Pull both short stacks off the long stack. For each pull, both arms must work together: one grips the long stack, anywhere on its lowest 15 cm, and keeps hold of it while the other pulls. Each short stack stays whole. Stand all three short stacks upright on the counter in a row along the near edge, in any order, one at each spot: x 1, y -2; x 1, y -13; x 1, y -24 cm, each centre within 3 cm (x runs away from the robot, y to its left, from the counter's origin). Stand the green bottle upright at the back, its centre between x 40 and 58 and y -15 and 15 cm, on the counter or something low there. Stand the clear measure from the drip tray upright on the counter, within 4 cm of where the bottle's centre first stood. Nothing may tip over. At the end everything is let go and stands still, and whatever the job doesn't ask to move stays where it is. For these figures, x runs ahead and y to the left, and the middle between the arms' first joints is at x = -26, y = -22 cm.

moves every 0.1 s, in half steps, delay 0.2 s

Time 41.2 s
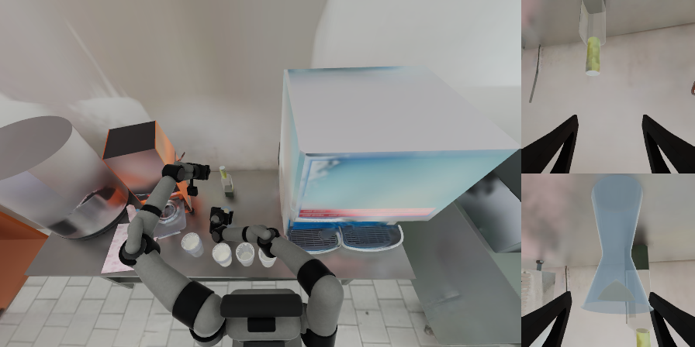C551 R444761394524562575405499531073e504685320 L425695414513573567402500520061e409651301

R488418465
R492428470
R496442479
R504470493
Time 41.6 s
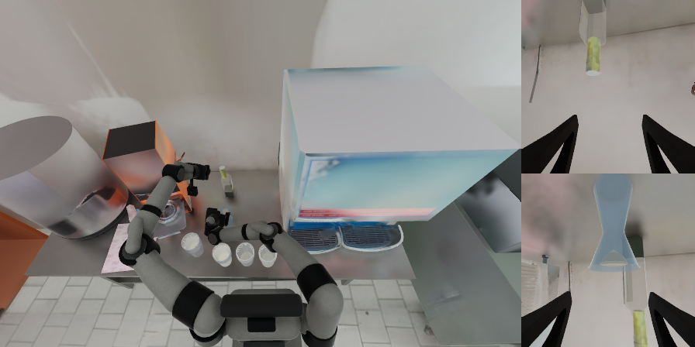C551 R441749387523562575405499531073e505679322 L425695414513573567402500520061e409651301

R504488500
R506500501
hold
hold
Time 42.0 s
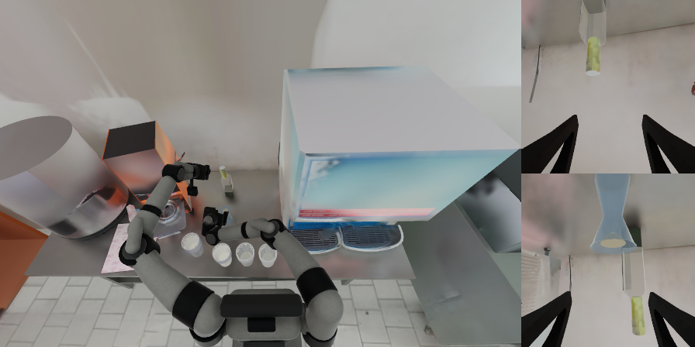C551 R441746387524562575405499531073e506675322 L425695414513573567402500520061e409651301

hold
hold
hold
hold
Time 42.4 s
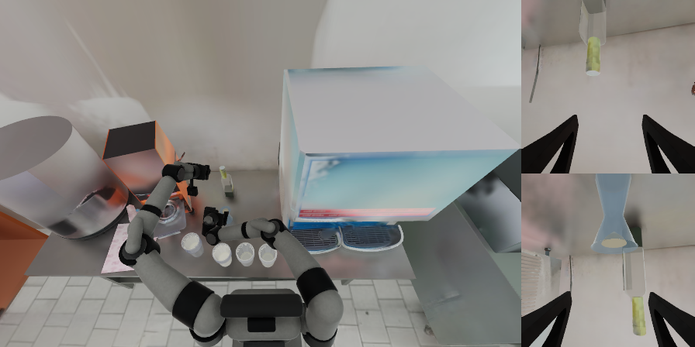C551 R441745386524562575405499531073e506675322 L425695414513573567402500520061e409651301

hold
hold
hold
hold
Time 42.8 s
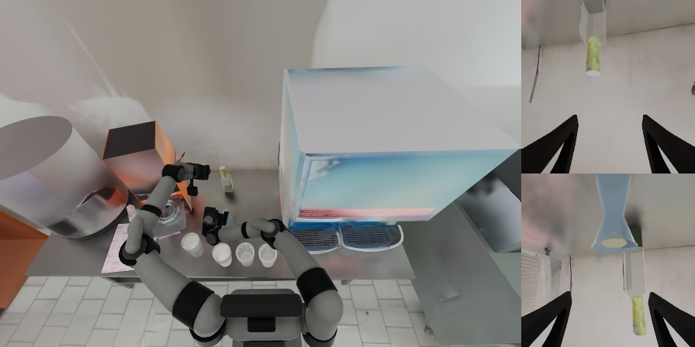C551 R441745386524562575405499531073e506675322 L425695414513573567402500520061e409651301

hold
hold
hold
hold
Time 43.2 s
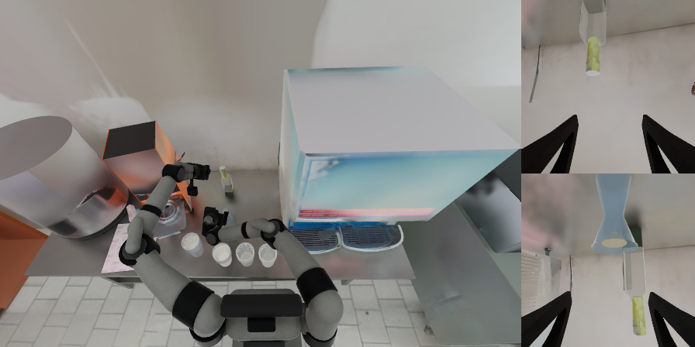C551 R441745386524562575405499531073e506675322 L425695414513573567402500520061e409651301

hold
hold
hold
hold
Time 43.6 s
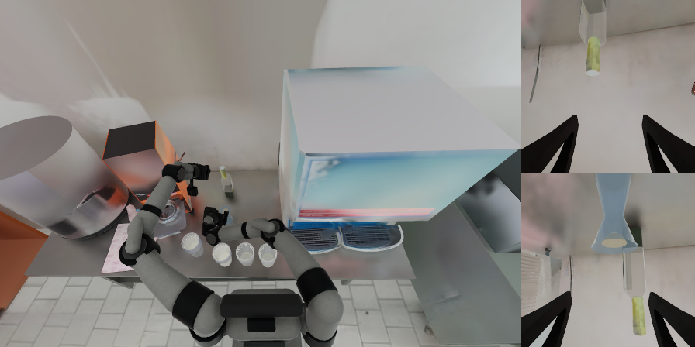C551 R441745386524562575405499531073e506675322 L425695414513573567402500520061e409651301

done
